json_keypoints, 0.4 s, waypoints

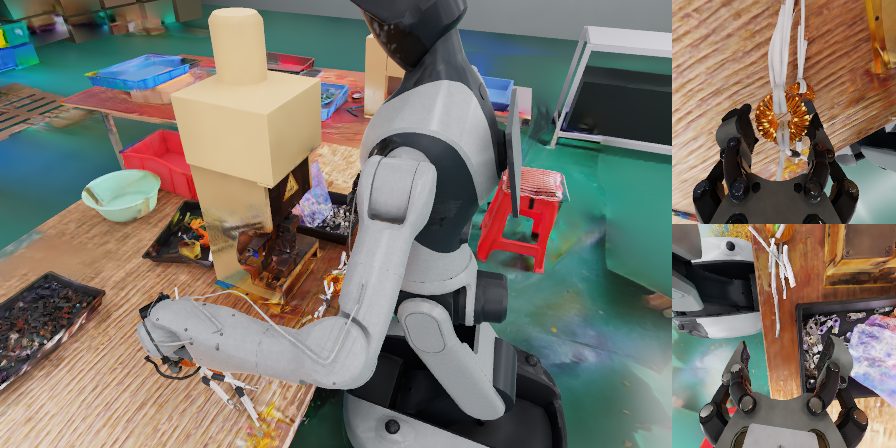R 195 -223 146, 5 52 -85, 100 -8 1, 99. L 394 441 139, 32 -30 -90, -50 -86 11, 71. Camera -109 819 951, 28 -73 -63, -93 -37 1
{"right": {"points": [189.1, -286.1, 248.7, 135.2, -219.0, 146.1, 253.9, -228.0, 146.9]}, "left": {"points": [356.0, 477.7, 246.8, 370.9, 402.2, 144.0, 416.7, 480.6, 133.7]}}

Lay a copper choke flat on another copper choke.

{"right": {"points": [188.3, -285.6, 249.0, 135.3, -218.4, 146.1, 253.4, -228.5, 147.0]}, "left": {"points": [345.2, 438.0, 218.0, 370.1, 379.5, 113.2, 395.3, 422.6, 107.2]}}
